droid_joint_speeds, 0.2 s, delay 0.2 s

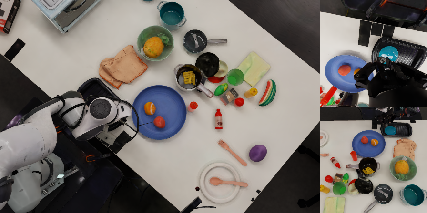R joints -18 -5 7 -160 4 155 -25, 374 -75 78, 0 1 -100, -17 99 1, 29. Camera 415 -299 1410, 9 8 -99, 66 -75 0

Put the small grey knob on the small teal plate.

[0.02, 0.26, 0.11, -0.01, -0.11, 0.28, 0.50, 1.00]
